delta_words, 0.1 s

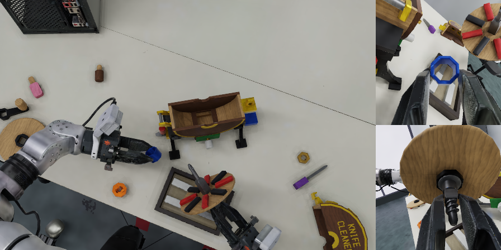R 56 803 91, -65 -25 72, 66 29 70, 12. L -81 832 204, 97 17 -16, -3 -57 -82, 27. Camera 942, 0 95 30, 100 0 0

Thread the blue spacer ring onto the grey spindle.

R right 11 down 19 near 2 ccw 2 tipright 10 close 12 L right 21 up 28 near 9 tipnear 9 tipright 12 close 27
